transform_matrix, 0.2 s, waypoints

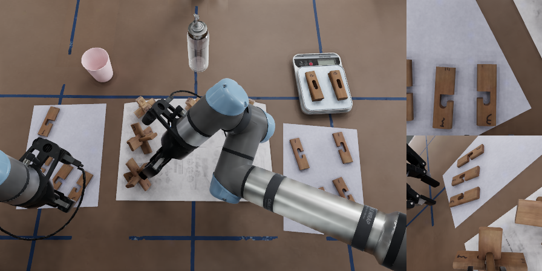R 360 112 62, -33 63 -70, 72 -31 -62, 32. L 289 317 63, -1 0 -100, -43 -90 0, 46. Camera 182 -25 809, 34 -1 -94, 0 -100 1
right matrix: 0.609 0.721 -0.330 0.360 0.711 -0.312 0.631 0.112 0.352 -0.618 -0.703 0.062; gripper: 0.032
left matrix: 0.903 -0.431 -0.007 0.289 -0.431 -0.903 0.004 0.317 -0.008 0.000 -1.000 0.063; gripper: 0.046

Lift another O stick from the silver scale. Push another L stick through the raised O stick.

right matrix: 0.616 0.718 -0.324 0.375 0.711 -0.328 0.623 0.083 0.341 -0.614 -0.712 0.094
left matrix: 0.903 -0.431 -0.006 0.289 -0.431 -0.903 0.001 0.316 -0.006 0.002 -1.000 0.064
